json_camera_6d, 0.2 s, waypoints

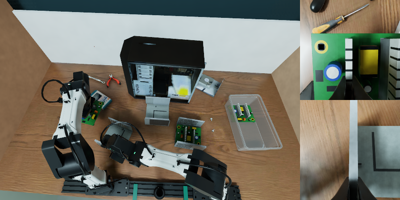R -176 240 763, -58 18 79, 38 -80 46, 9. L -326 57 767, -34 41 85, 25 -83 50, 6. Camera 870, 0 -50 -87
{"right": {"position": [-0.176, 0.240, 0.763], "rotation": [-0.719, -0.569, -0.399, 0.378, -0.802, 0.463], "gripper": 0.009}, "left": {"position": [-0.326, 0.057, 0.767], "rotation": [-0.908, -0.379, -0.178, 0.250, -0.832, 0.495], "gripper": 0.006}}

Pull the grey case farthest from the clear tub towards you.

{"right": {"position": [-0.175, 0.239, 0.762], "rotation": [-0.718, -0.571, -0.397, 0.382, -0.801, 0.461], "gripper": 0.006}, "left": {"position": [-0.326, 0.058, 0.767], "rotation": [-0.909, -0.379, -0.177, 0.250, -0.832, 0.496], "gripper": 0.000}}
